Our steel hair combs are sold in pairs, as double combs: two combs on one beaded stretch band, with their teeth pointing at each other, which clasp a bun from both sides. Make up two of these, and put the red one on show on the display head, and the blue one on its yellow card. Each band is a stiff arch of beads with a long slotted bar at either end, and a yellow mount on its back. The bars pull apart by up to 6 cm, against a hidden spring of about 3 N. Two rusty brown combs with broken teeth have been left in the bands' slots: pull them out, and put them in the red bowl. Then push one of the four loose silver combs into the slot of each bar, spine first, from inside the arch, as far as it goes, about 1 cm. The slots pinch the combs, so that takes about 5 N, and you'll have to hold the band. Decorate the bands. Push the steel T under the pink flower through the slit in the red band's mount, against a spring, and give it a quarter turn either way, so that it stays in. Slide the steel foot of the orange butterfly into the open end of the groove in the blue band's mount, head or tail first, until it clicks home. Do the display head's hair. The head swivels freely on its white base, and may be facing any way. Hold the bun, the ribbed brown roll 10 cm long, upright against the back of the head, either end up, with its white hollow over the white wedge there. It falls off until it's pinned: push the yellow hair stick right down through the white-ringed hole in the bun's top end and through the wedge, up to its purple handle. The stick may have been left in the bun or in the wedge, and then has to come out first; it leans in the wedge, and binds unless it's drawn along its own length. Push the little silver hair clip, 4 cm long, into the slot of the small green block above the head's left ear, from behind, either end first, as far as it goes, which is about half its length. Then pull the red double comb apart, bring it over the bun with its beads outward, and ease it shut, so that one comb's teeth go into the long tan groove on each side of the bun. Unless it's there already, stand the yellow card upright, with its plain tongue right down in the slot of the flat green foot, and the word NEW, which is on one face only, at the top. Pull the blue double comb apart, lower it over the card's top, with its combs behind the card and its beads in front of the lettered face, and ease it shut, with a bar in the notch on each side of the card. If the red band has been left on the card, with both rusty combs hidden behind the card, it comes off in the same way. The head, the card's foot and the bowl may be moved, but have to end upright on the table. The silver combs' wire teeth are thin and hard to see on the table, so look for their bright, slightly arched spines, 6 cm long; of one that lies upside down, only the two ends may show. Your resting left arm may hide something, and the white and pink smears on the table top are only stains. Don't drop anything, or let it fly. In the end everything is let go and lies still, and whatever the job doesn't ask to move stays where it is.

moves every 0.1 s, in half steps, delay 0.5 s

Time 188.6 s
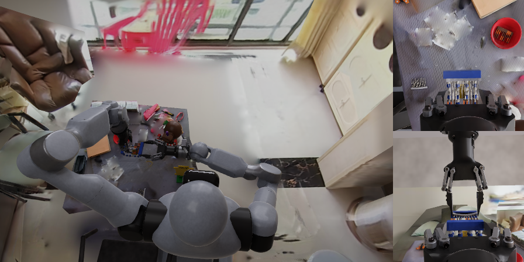C559 R430765383400500508508501600071e587760339 L417765385500600501510499600061e402637313

L473498504
L472500503
L472500503
L483498501e506498502
L485498501e506496502
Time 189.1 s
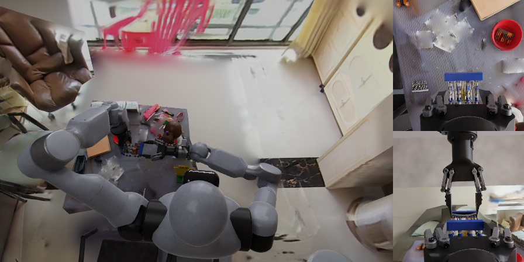C559 R430765383400500508508501600071e587760339 L415766385500600500510500599061e402637313

L483500501
L481500500
L480500502
L480500502
L487500500
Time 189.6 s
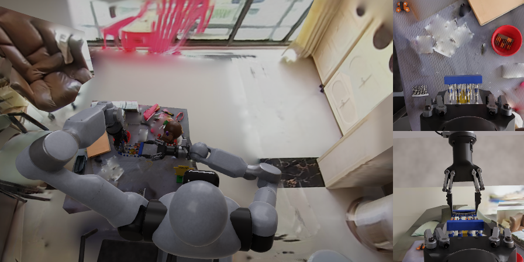C559 R430765383400500508508501600071e587760339 L410765386500600500510500599061e401638313

L492498499
L494498500
L494500500
L494500500
L494500500
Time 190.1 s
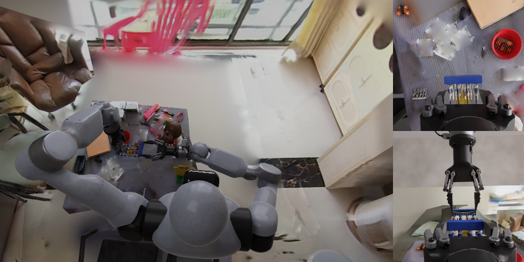C559 R430765383400500508508501600071e587760339 L407766386500600500510500600061e401638313

L496500501
L496500501
L496500499
L496500499
L496500499
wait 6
L515500499
L530500497
L542500495
L542500495
L527500496498500499515
L513500498498500499515
